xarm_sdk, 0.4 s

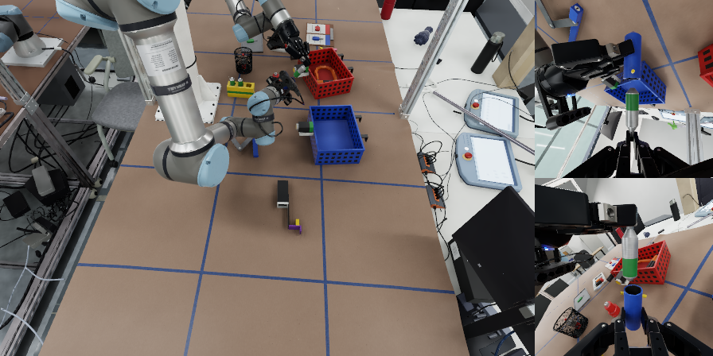R 434 -24 134, 31 85 -42, 69 -50 -52, 29. L 513 -29 260, 56 -68 -47, 62 72 -30, 9. Camera 416 -1124 1014, -3 58 -82, 100 6 1
right.set_servo_cartesian([434.1, -23.8, 134.2, -128.9, -48.0, 11.1])
right.set_gripper_position(285)
left.set_servo_cartesian([512.9, -29.0, 259.9, -147.4, 56.1, 167.2])
left.set_gripper_position(88)

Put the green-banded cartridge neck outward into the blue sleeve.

right.set_servo_cartesian([433.1, -24.2, 133.7, -129.3, -48.1, 11.6])
right.set_gripper_position(0)
left.set_servo_cartesian([508.2, -30.9, 248.8, -146.3, 56.2, 168.6])
left.set_gripper_position(1)
